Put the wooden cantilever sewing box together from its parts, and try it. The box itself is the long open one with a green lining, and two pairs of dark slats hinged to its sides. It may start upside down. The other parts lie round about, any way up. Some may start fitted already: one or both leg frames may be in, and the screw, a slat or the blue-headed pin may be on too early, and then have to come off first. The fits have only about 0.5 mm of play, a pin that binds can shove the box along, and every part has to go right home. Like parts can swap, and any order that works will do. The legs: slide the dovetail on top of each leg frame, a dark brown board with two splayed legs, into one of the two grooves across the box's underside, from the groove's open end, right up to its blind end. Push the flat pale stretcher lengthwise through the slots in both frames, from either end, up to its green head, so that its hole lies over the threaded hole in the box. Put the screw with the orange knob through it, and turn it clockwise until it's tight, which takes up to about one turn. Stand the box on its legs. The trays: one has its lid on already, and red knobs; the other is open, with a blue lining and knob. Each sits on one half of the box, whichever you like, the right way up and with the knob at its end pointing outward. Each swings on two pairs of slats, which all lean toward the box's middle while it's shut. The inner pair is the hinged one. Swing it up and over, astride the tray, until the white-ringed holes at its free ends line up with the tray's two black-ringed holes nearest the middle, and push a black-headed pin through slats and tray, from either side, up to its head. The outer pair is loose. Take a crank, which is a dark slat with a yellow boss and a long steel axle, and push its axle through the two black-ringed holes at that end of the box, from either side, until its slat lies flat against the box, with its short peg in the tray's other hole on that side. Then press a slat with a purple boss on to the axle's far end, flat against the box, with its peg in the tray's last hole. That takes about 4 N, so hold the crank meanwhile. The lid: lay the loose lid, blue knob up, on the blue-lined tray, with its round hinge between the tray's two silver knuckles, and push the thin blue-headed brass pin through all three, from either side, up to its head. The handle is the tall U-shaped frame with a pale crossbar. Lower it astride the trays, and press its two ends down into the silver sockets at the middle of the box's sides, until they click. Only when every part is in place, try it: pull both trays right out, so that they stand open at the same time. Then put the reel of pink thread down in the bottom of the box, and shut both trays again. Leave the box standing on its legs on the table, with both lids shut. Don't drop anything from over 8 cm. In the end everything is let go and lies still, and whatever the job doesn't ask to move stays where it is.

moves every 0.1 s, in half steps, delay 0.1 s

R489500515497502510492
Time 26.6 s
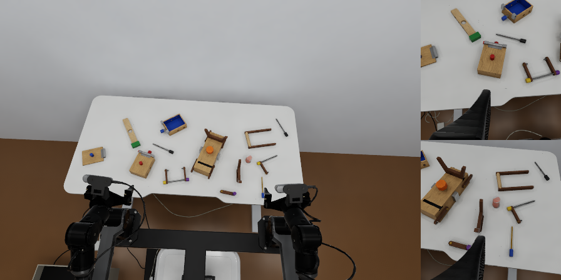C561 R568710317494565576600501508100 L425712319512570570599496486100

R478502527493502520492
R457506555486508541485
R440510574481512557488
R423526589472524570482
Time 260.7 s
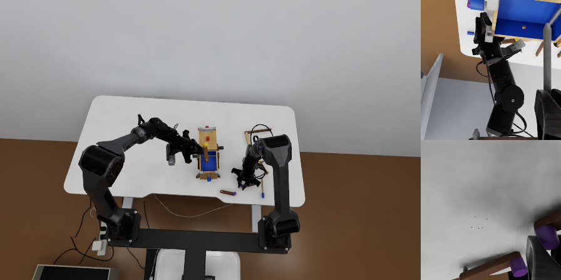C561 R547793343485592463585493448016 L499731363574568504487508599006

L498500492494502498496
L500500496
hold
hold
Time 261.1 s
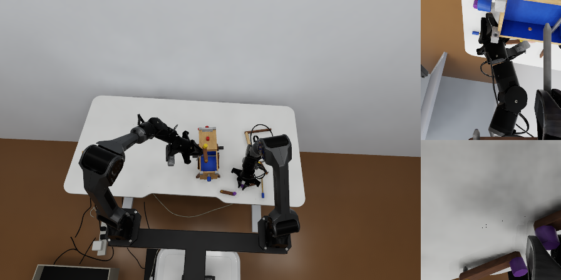C561 R547793343485592463585493448016 L499731361574567501488511599006

hold
hold
R500500500500500500514
R500500500500500500514
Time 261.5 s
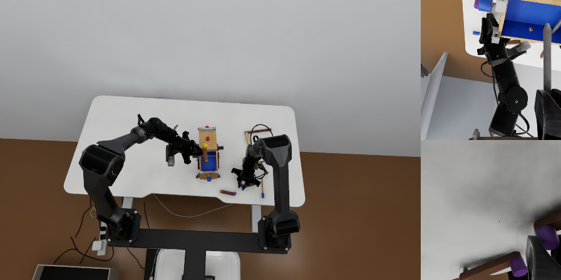C561 R547793343485592463585493448017 L499731361574567501488511599006

R500500500500500500511
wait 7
R502488504
R505474510
R507448520
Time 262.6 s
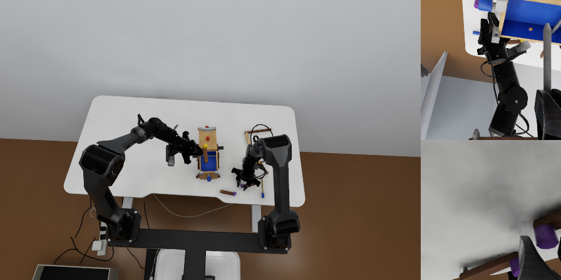C561 R547792343485592464585494448028 L499731361574567501488512599006

R509426526
R495398526512486505500
R479378525525472513500
R457370518541458520500
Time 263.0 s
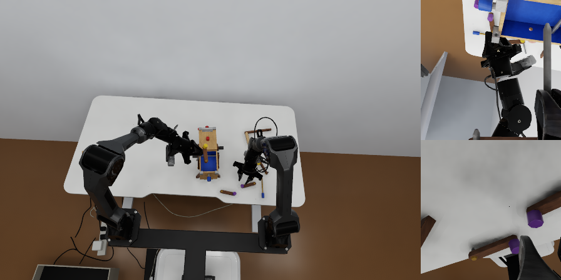C561 R548781349484594469586498450028 L499731361574567501488512599006

R442372509550446525500
R434376504554440527500
R430378510558440531500
R429378514560442531506
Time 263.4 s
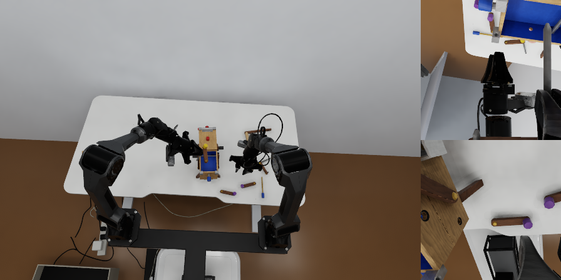C561 R540759352477597490596520479028 L499731361574567501488512599006

R427378514562442531506
R427376514562442531506
R427376514562442531500
R427376514562442531500
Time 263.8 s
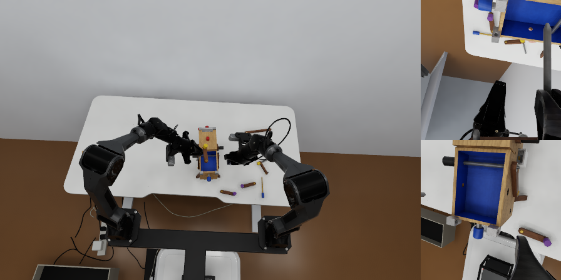C561 R528736356458590515589538525036 L499731361574567501488511599006

R427374514562442531500
R431382514558446529500
R435388514554450527500
R446408509541460524500
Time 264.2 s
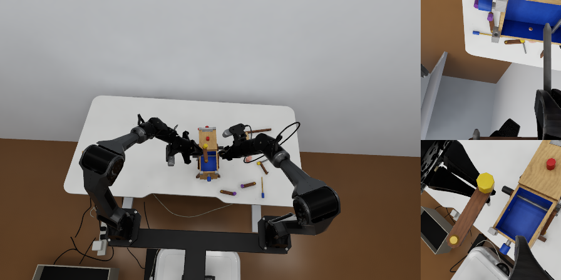C561 R518719359439575526571536561036 L499731361574567501488511599006

R458428502533468518500
R474454499519482511500
R486472499510490507500
R492482498504496506500
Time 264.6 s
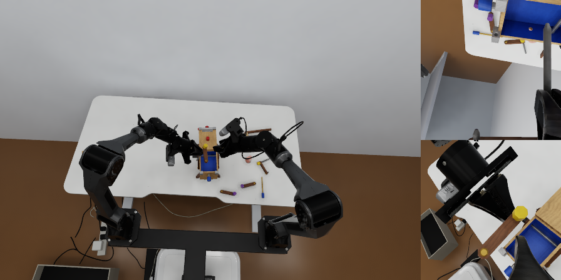C561 R513711360431568527560531574036 L499731361574567501488511599006

R494486496
R494488496
R494488496
R496492496
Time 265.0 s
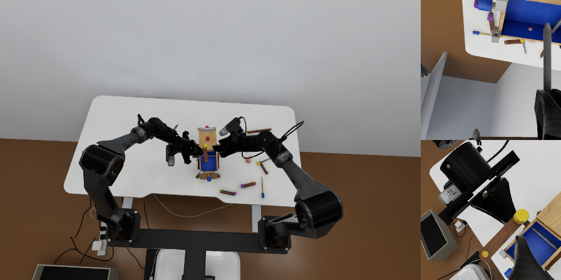C561 R513711360430567527559532574036 L499731361574567501488511599006

R496494498
R498496498
hold
hold
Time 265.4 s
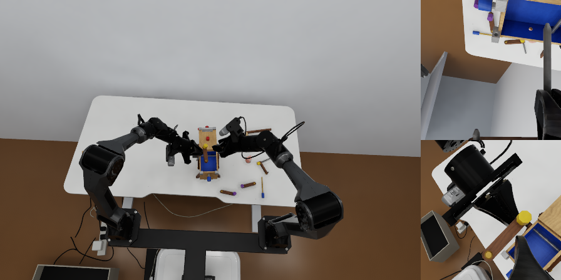C561 R512710359430566527558532575036 L499731361574567501488511599006

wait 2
R492506502
R484514505
R473526512
R463540516
R459546522
R459546522
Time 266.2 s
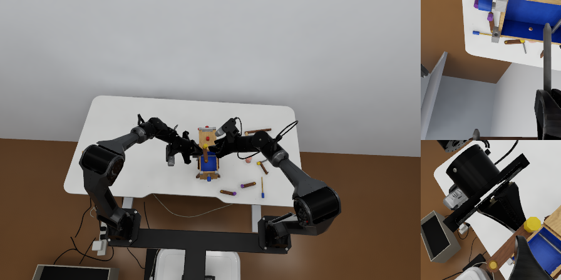C561 R507714360429565526557533575036 L499731361574567501488511599006

R467538520
R473530518
R485520515
R493512510
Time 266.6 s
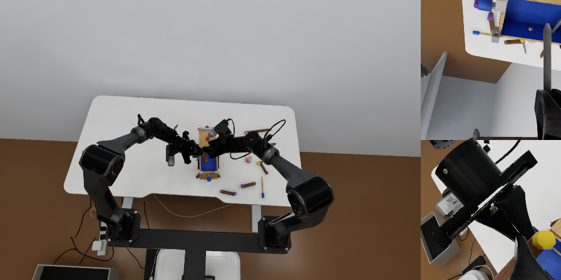C561 R502718362429566526557533575036 L499731361574567501488511599006

R498508508
R500506506
R500508506
R500508506
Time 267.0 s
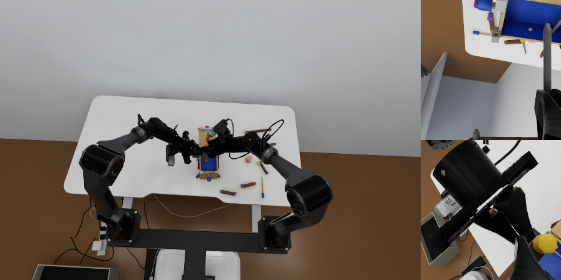C561 R502719362429566526558533575036 L499731361574567501488511599006

R500506504
R500504502
hold
hold
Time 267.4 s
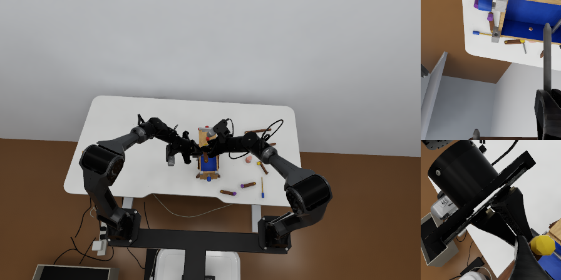C561 R502719363430566527558532575036 L499731361574567501488511599006

hold
hold
R500500500500500500464
R500500500500500500464
R500500500500500500478
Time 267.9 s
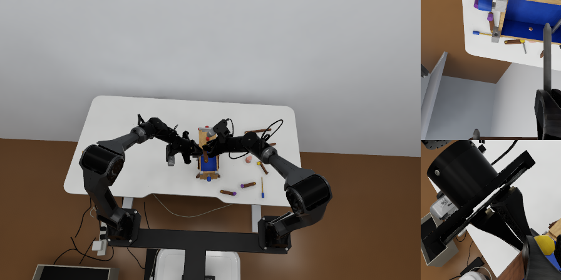C561 R502719363430566527558532575016 L499731361574567501488511599006

R500500500500500500485
R500500500500500500485
R500500500500500500485
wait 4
L500500500500500500514
L500500498500500500514
L500500500500500500510
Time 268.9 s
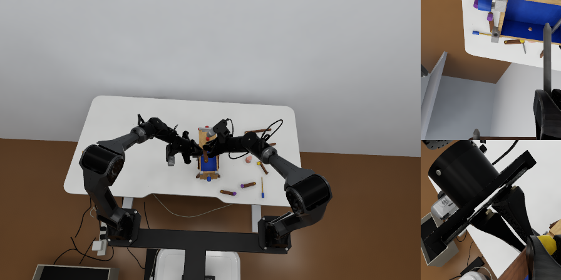C561 R502719363430566527558532575015 L499731361574567501488511599013

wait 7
L488490499
L476480499
L452462497496498500500
L433448492494498500500
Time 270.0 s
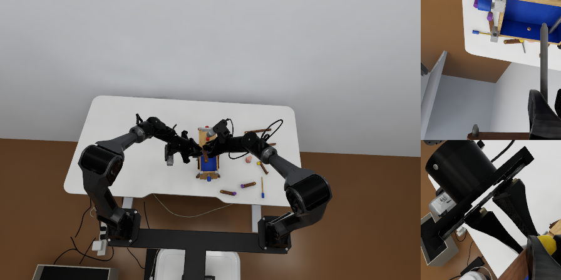C561 R502719363430566527558532575016 L496729362575567501487512598018

R520500497494508502490 L441492481468482502500
R538500494488516505490 L456544470444468501500
R571500486476532509490 L476592465424456500500
R597500480467546514490 L490616461414452499500
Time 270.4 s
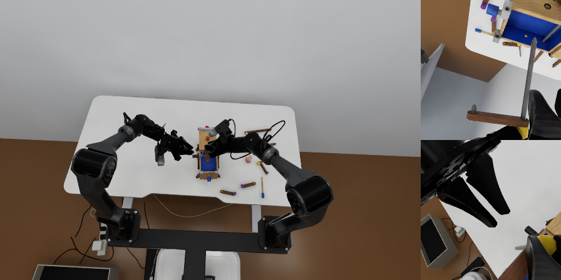C561 R507719363431566530563535569016 L488731360575567497474534590018

R621500473461562520490 L498622462412450497492
R633500470457570524490 L500620466414448499492
R636502468459576526490 L498620468414448499486
R632502468462578528490 L498620468414448499491
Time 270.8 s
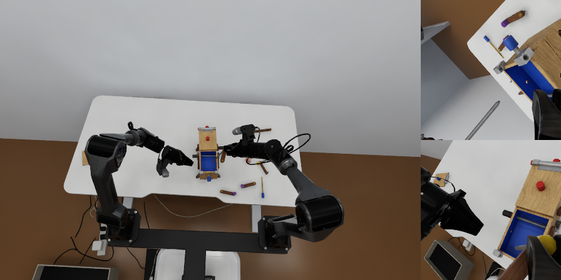C561 R529719360438566542578553533016 L488751355578562487454570555000

R620516469462576530490 L506614470418450501500
R611528472458574532490 L516606467420452499500
R581556475446564535490 L529566476444466499500
R555576477438554538490 L537530482468482498500
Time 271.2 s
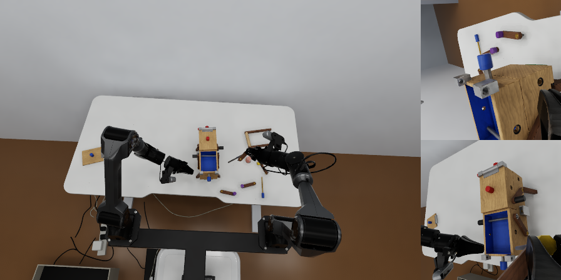C561 R549722357449568553574566486016 L488770352581557485444582509000

R525594481428542542490 L531504486486494497500
R507604484422536544490 L519498487492500496500
R495604486421532547490 L509498489494500498500
R492600492422530544490 L507498490
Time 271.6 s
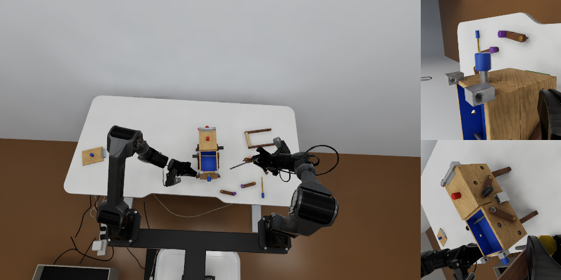C561 R553737355445575538555566449016 L492771352582556485444583504000

R492600494422530544490 L505498488
R492602494422532544490 L505498488
R492604492422534542490 L503498490
R490608493422536542490 L504498492
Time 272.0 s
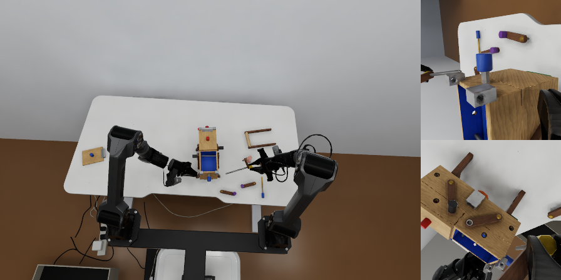C561 R552756355434573516531546417016 L492770351582555484444583503000

R486598493430532538490 L502500494
R484590493436530536490 L500500494
R476552493459520524490
R472520494477512517490
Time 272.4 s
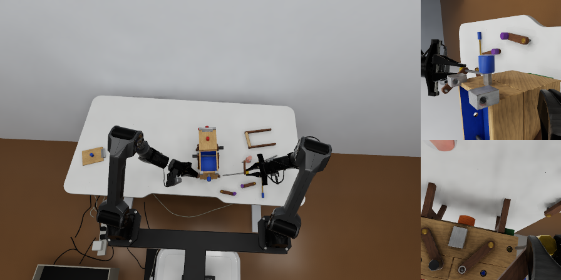C561 R551774355424565503510515402016 L492770351582555484445583503000

R476496495489506511490
R480490495494502508490
R486488493494502508490
R488490493494502508490
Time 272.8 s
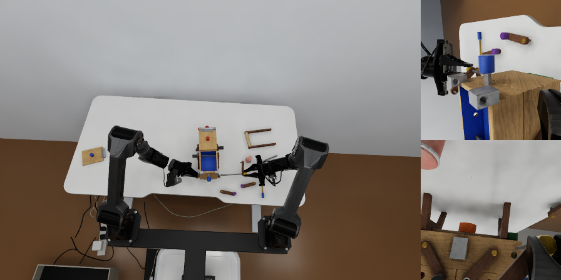C561 R549776355422563502506511401016 L492770351582555484445583503000

R490490493494502508490
R490490493494502508490
R492492492496502506490
R494494494
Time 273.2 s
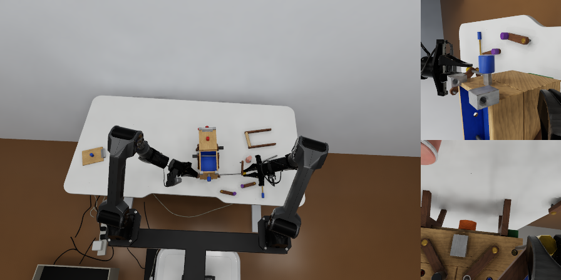C561 R549775355421561502505510401016 L492770351582555484445583503000

R496498496
R498498496
R498500496
hold
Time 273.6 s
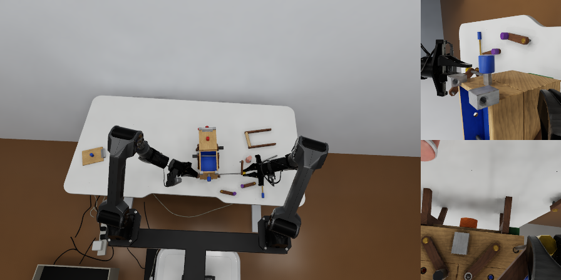C561 R548775355420560502505510401016 L492770351582555484445583503000

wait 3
R500498498 L504500500
R498498498498500500490 L508500500
R494498498 L510500499
R492498500 L510500499
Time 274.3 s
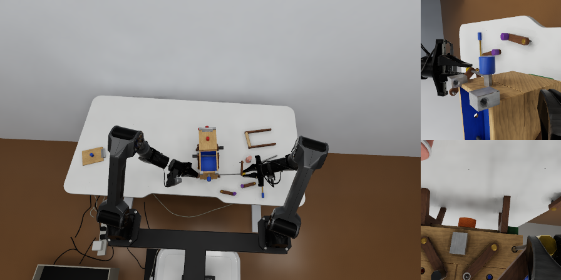C561 R548775354420560502504509400016 L493770351582555483445583503000

R488498501 L506502502
R484498501 L504502504
R484498501 L502502504
R484498501
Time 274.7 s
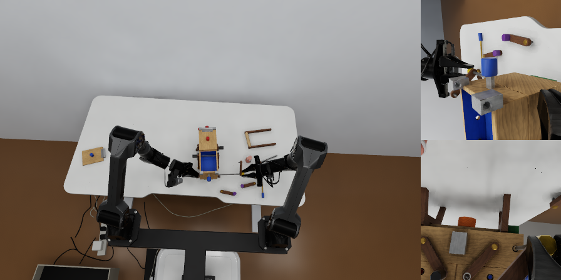C561 R546775354420560502504508400016 L494770350582555483445583503000

R486500503
R486500501
R484500501
R482498503
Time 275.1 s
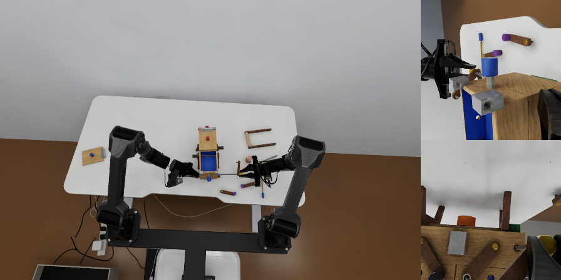C561 R544775354420559502503507400016 L494770350582555483445583503000

R482498503
R486498503
R486498503
R486500503
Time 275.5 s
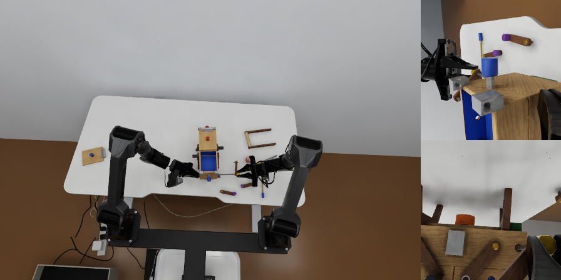C561 R541775353420559502503506400016 L494770350582555483445583502000

R484500503
R486500503
R486500503
R486498503
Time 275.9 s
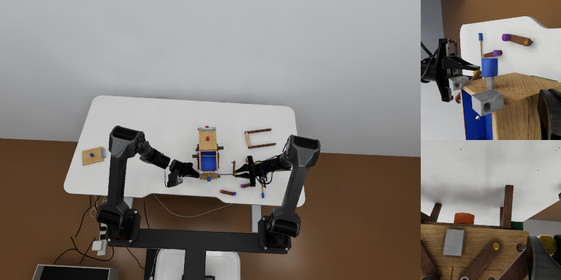C561 R538775353419559502503506400016 L494770350582555483445583502000

R484500503506498498490
R488500503506498498490
R486500503
R486500503
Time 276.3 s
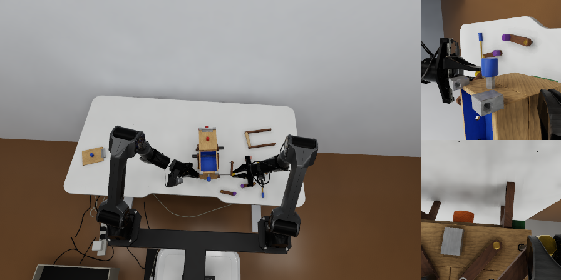C561 R535775353419559502503507400016 L494770350582555483445583502000

R484500503
R486500503
R486500503
R486500503
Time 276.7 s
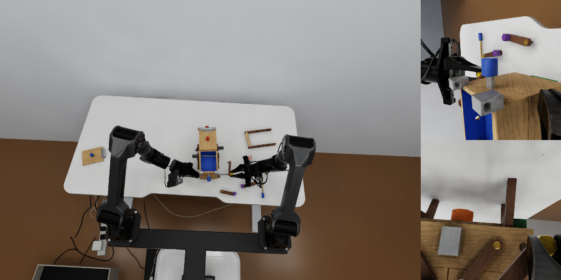C561 R533775353419559502503507400016 L494770350582555483445583502000

R484498503
R488500503
R488500503
R486500503
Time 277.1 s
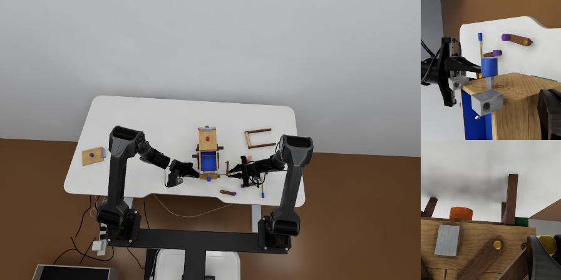C561 R531775353419559502503507400016 L494770350582555483445583502000

R484500503
R488500503
R494500502
hold
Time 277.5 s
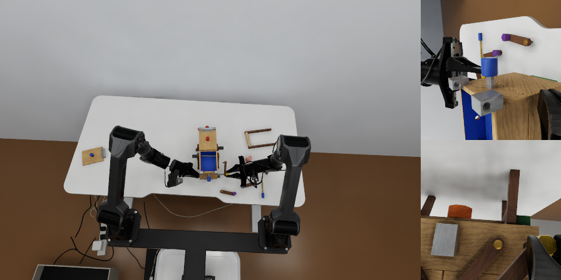C561 R528775353419559502503507400016 L494770350582555483445583502000

hold
hold
hold
hold
hold
